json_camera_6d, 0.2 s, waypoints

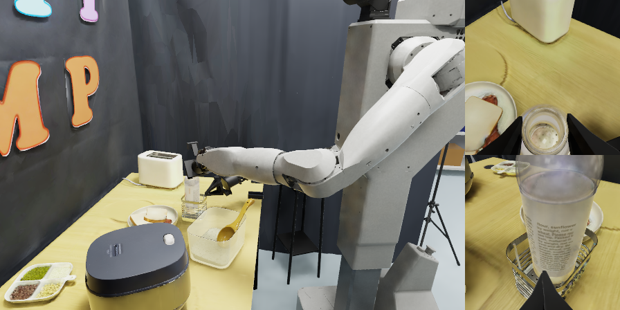R -108 166 1324, -85 45 -28, -44 -30 85, 0. L -169 72 1269, -41 29 87, 87 -16 46, 39. Base. Head 0 56. Camera 725, 0 -94 -34
{"right": {"position": [-0.108, 0.166, 1.324], "rotation": [-0.293, -0.842, -0.453, -0.437, -0.303, 0.847], "gripper": 0.000}, "left": {"position": [-0.169, 0.072, 1.269], "rotation": [-0.274, -0.944, 0.185, 0.872, -0.163, 0.462], "gripper": 0.039}, "base": [0.000, 0.000, 0.000], "head": [0.000, 0.979]}

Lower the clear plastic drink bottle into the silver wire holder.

{"right": {"position": [-0.107, 0.165, 1.324], "rotation": [-0.295, -0.841, -0.453, -0.435, -0.304, 0.847], "gripper": 0.000}, "left": {"position": [-0.167, 0.087, 1.275], "rotation": [-0.279, -0.940, 0.198, 0.879, -0.168, 0.445], "gripper": 0.032}, "base": [0.000, 0.000, 0.000], "head": [0.000, 0.979]}
